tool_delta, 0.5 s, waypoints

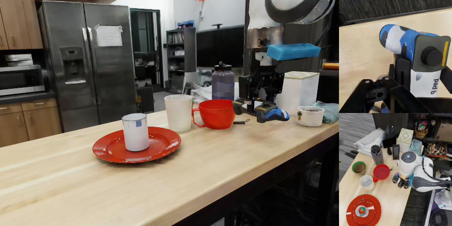R 246 180 614, 0 100 0, -91 0 -41, 67. Camera 288, -1 28 96, 100 5 0

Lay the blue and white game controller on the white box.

R422312382499500572460
